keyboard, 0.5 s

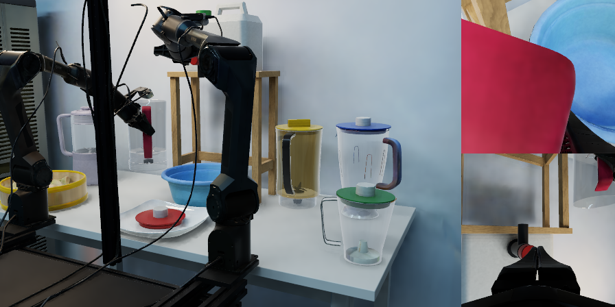R -125 -14 1337, 10 35 93, -99 0 11, 0. L -257 200 1462, 64 69 33, 45 2 -89, 18. Camera 421, 0 18 98, 100 1 0

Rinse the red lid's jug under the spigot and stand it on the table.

L> d11 f31 w43 q4 x18
